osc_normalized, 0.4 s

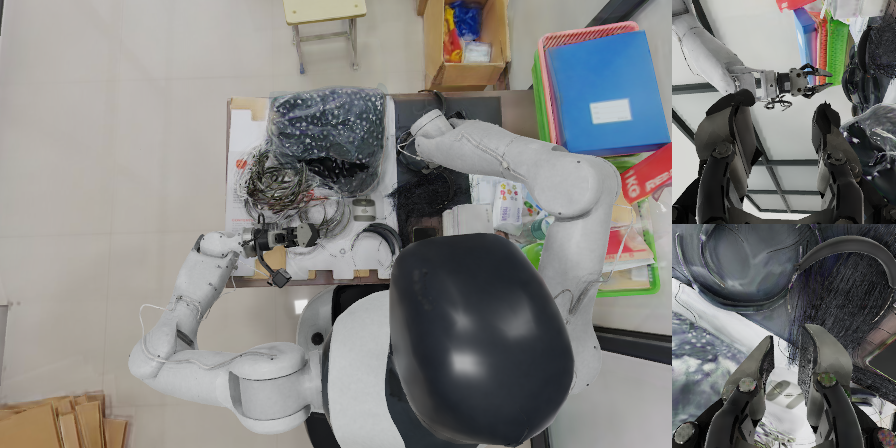R 474 -173 121, 10 -16 -98, -88 -48 -1, 18. L 292 159 195, -1 -100 8, 13 -8 -99, 41. Camera 141 121 1227, 16 -2 -99, -11 -99 0

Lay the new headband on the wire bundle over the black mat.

done
